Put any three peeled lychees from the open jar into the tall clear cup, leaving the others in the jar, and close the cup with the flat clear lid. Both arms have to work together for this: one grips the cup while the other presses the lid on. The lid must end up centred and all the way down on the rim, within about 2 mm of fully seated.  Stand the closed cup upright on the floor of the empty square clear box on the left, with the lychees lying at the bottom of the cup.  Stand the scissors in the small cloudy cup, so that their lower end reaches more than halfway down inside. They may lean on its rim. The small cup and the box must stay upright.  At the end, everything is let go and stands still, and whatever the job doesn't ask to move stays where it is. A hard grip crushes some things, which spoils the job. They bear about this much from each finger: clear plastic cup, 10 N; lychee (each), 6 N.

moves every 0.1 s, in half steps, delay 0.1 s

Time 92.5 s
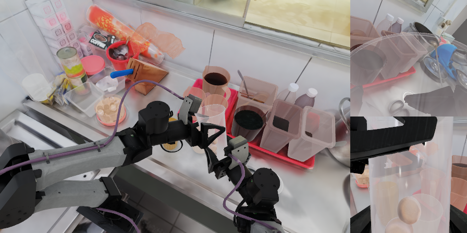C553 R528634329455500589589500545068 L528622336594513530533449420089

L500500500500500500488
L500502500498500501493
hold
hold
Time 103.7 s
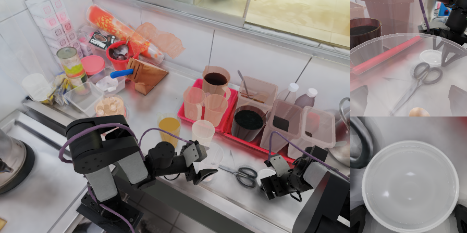C553 R588690314492597525596500529088 L531661326596518523524500403080

R499506494498500501495
R498482492498500501505
R500458491
R502422490
R504390491
R505400493
R503426492
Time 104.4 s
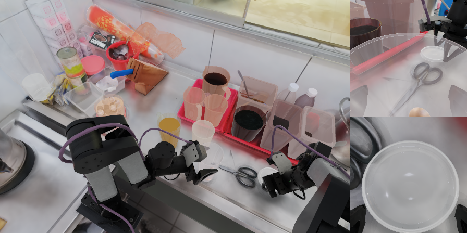C553 R588680315492597524596501529088 L531661326596518523524500403080

R497462486
R497478486
R503476492
R504476495
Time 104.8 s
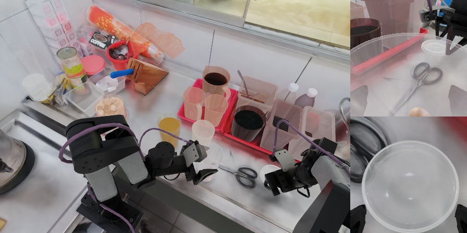C553 R587679313491597523596503529087 L531661326596518523524500403080

R504476500504500495500
R504480503504500495500
R504486503
R502496504
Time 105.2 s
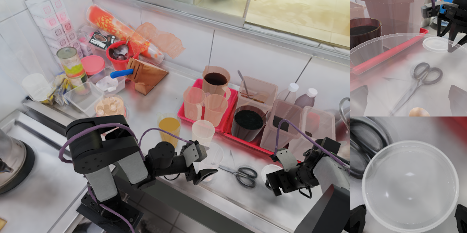C553 R588676313492597524596501529087 L531661326596518523524500403080

hold
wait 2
R492476502504492503500
R482452500507486505500
R461434498512472510500
